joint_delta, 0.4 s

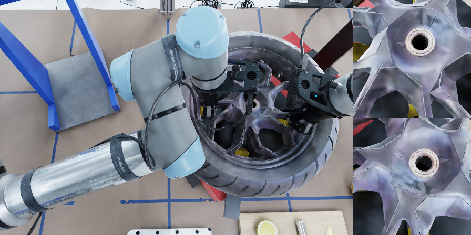R joints 46 -85 126 -81 118 -13, 416 -326 222, 15 17 -98, 96 -28 10, 14. L joints -31 -156 -81 -89 -113 27, 454 -130 222, 4 -21 -98, -98 16 -8, 14. Camera 211 -19 794, 33 -2 -94, -3 -100 1

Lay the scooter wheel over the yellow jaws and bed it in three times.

R502498517487499499487 L499499483512502499486
